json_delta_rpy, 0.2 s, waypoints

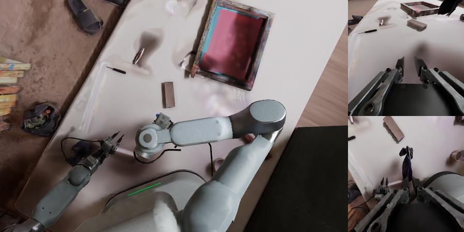R 243 -148 295, 0 1 -100, -79 -61 0, 10. L 327 42 68, 43 -73 -53, -87 -50 -1, 25. Camera 236 -222 1321, 6 -3 -100, -37 -93 0

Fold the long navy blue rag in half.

{"right": {"position": {"x": -0.1, "y": 0.0, "z": 0.0}, "rotation": {"roll": -0.2, "pitch": 0.2, "yaw": -0.3}, "grip": 0.00}, "left": {"position": {"x": -0.2, "y": 0.3, "z": -0.2}, "rotation": {"roll": 0.1, "pitch": 0.0, "yaw": 0.0}}}
